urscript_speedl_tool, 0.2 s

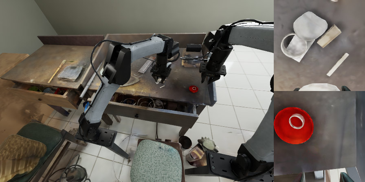R 303 458 387, -1 100 -2, 93 0 -36, 28. L 79 508 463, -3 100 -2, 87 1 -49, 33. Camera 559, -10 79 61, 99 12 0

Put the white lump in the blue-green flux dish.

speedl(in_tool([0.000, 0.000, 0.000, 0.00, 0.00, 0.00]), a=5) # right
rq_move(182) # right
speedl(in_tool([-0.010, -0.093, -0.100, -0.01, 0.04, -0.07]), a=5) # left
rq_move(255) # left
